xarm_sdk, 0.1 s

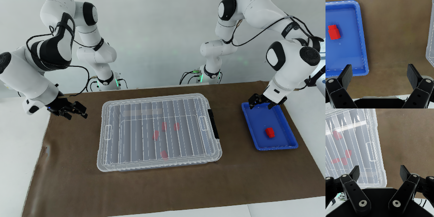R 551 -400 343, 2 27 -96, -17 -95 -27, 82. L 546 450 295, -5 -1 -100, -10 -100 2, 87. Camera 978 -64 1036, -53 5 -84, 9 100 0
right.set_servo_cartesian([550.9, -400.3, 342.8, -164.4, 1.7, -9.5])
right.set_gripper_position(794)
left.set_servo_cartesian([546.4, 450.2, 294.6, 179.1, 2.9, -5.7])
left.set_gripper_position(845)

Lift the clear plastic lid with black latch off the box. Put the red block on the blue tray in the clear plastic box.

right.set_servo_cartesian([543.3, -409.7, 309.3, -146.4, -0.9, -11.8])
right.set_gripper_position(700)
left.set_servo_cartesian([544.1, 510.0, 245.7, 179.6, 1.9, -4.8])
left.set_gripper_position(763)
